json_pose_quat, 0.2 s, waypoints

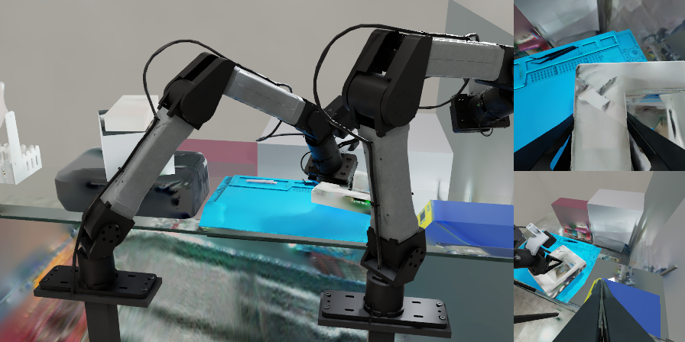R 302 -387 259, 81 28 -51, 32 -95 -1, 0. L 395 -159 76, 58 -23 -78, -36 -93 1, 49. Camera -841 -181 580, 92 16 -36, 17 -99 0
{"right": {"position": [0.302, -0.387, 0.259], "rotation": [0.084, -0.859, -0.142, -0.485], "gripper": 0.000}, "left": {"position": [0.395, -0.159, 0.076], "rotation": [0.063, 0.929, -0.171, 0.323], "gripper": 0.049}}

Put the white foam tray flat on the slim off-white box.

{"right": {"rotation": [0.083, -0.859, -0.142, -0.485]}, "left": {"position": [0.395, -0.150, 0.080], "rotation": [0.057, 0.930, -0.168, 0.321], "gripper": 0.034}}
